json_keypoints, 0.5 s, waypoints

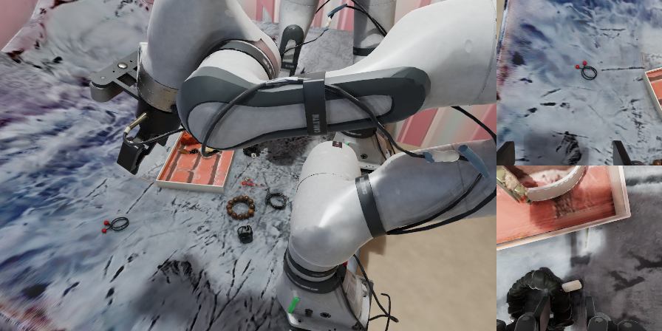R 354 -208 19, -1 0 -100, 3 -100 0, 37. L 346 359 388, 46 -1 -89, 1 -100 1, 89. Camera -21 701 767, 30 -69 -66, -91 -40 0
{"right": {"points": [354.9, -208.1, 138.6, 353.0, -179.6, 18.6, 354.9, -236.4, 18.6]}, "left": {"points": [291.4, 360.2, 494.4, 346.7, 304.8, 388.5, 346.1, 413.4, 387.1]}}

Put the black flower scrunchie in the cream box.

{"right": {"points": [354.7, -206.8, 137.4, 354.4, -192.8, 17.4, 355.3, -221.2, 17.5]}, "left": {"points": [291.4, 360.2, 494.4, 346.7, 304.7, 388.5, 346.1, 413.4, 387.0]}}
